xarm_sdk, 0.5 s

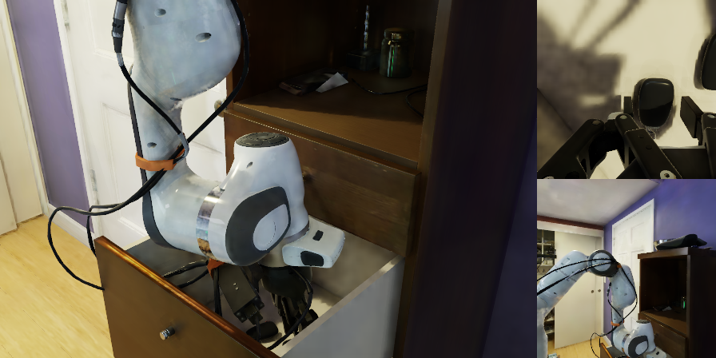R 515 -112 -95, 14 -9 -99, 35 94 -4, 47. Camera 28 -562 512, 61 65 -45, 73 -69 0
arm.set_servo_cartesian([515.2, -111.7, -94.7, -177.9, 9.3, 159.7])
arm.set_gripper_position(460)

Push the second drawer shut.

arm.set_servo_cartesian([507.3, -106.8, -41.6, -178.0, 9.3, 159.7])
